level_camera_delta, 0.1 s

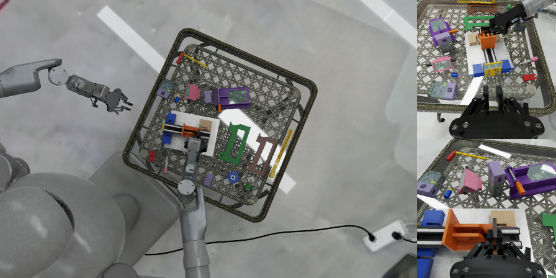R -41 1415 157, 16 50 85, 98 0 -18, 5. L -296 1307 253, 82 49 -30, -35 1 -94, 12. Camera 1491, 0 99 10, 100 0 0

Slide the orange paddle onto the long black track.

R500501500500500500515 L500500500500500500499
